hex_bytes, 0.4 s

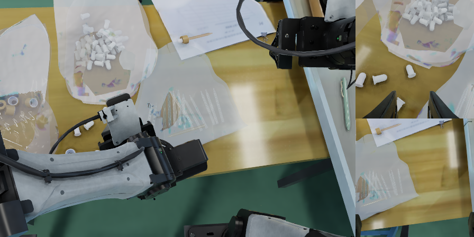R 274 405 298, -2 89 46, 100 -2 7, 98. L -14 631 240, -31 58 75, 89 -9 45, 30. Camera 719, 16 91 38, 99 -17 0

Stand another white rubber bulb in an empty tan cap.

8008008008008008000008848A49479E26D065FADE
